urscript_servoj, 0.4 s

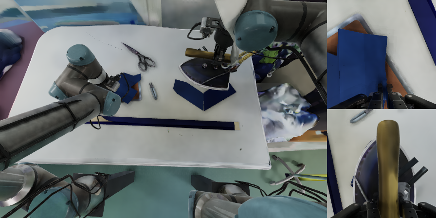R joints 87 -81 95 -104 -90 97, 550 -203 229, 0 -1 -100, 98 -18 0, 34. L joints 69 -79 126 -137 -90 -87, 467 270 34, -1 0 -100, -91 41 0, 9. Camera 158 -28 746, 32 3 -95, 6 -100 -2
servoj([1.5190, -1.4169, 1.6652, -1.8161, -1.5727, 1.7005]) # right
rq_move(156) # right
servoj([1.1973, -1.3727, 2.1973, -2.3958, -1.5737, -1.5182]) # left
rq_move(229) # left

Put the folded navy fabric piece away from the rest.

rq_move(254) # right
servoj([1.3398, -1.4352, 1.9962, -2.1304, -1.5734, -1.1769]) # left
rq_move(255) # left
